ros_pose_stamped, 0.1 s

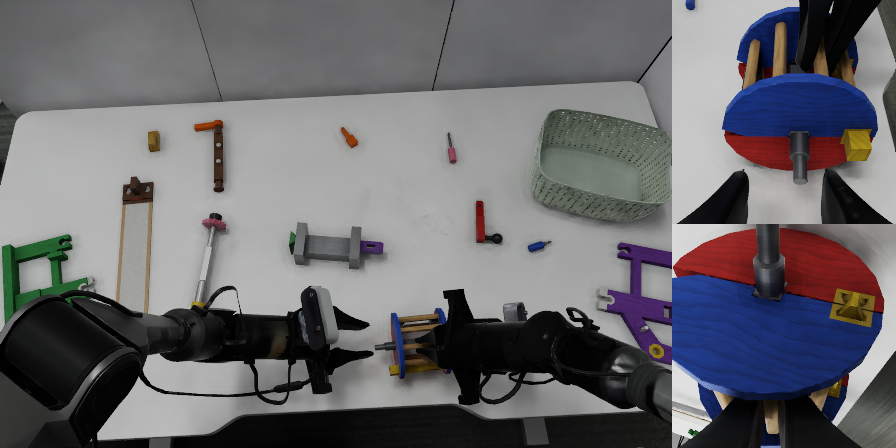R 195 -108 83, 23 50 -83, -95 -6 -30, 6. L 209 -16 69, 7 -85 -52, -100 -8 -1, 33. Camera 14 11 861, 43 0 -90, -4 -100 -2
right_pose: {position: {x: 0.1947, y: -0.1079, z: 0.0832}, orientation: {x: -0.725, y: 0.626, z: 0.082, w: 0.277}}
right_gripper: {position: 0.0064}
left_pose: {position: {x: 0.2090, y: -0.0162, z: 0.0692}, orientation: {x: 0.637, y: -0.594, z: 0.363, w: 0.330}}
left_gripper: {position: 0.0329}

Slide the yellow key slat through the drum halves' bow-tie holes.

right_pose: {position: {x: 0.1946, y: -0.1080, z: 0.0828}, orientation: {x: -0.725, y: 0.626, z: 0.082, w: 0.277}}
right_gripper: {position: 0.0188}
left_pose: {position: {x: 0.2749, y: 0.0174, z: 0.0776}, orientation: {x: 0.690, y: -0.554, z: 0.402, w: 0.237}}
left_gripper: {position: 0.0542}
